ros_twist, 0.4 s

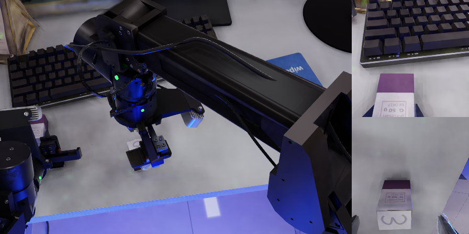R 380 -35 66, -4 5 -100, -99 -14 3, 71. L 466 140 15, 90 -7 -43, -8 -100 -1, 32. Camera 70 -27 611, 53 -12 -84, -23 -97 0

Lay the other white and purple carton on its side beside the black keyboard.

right_twist: {linear: {x: 0.000, y: 0.006, z: -0.069}, angular: {x: 0.00, y: -0.01, z: -0.01}}
right_gripper: {position: 0.048}
left_twist: {linear: {x: 0.000, y: 0.000, z: 0.000}, angular: {x: 0.00, y: 0.00, z: 0.00}}
left_gripper: {position: 0.030}
